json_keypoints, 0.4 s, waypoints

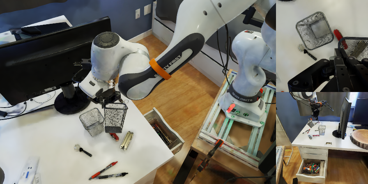R 433 -466 234, 4 -17 -98, -66 74 -16, 5. Camera 736 -97 877, -53 -35 -77, -55 84 0
{"arm": {"points": [427.6, -444.8, 351.7, 441.1, -474.8, 235.7, 424.7, -456.4, 231.7]}}

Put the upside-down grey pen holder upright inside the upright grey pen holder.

{"arm": {"points": [501.9, -499.5, 364.9, 479.8, -559.3, 262.7, 462.8, -548.6, 262.1]}}
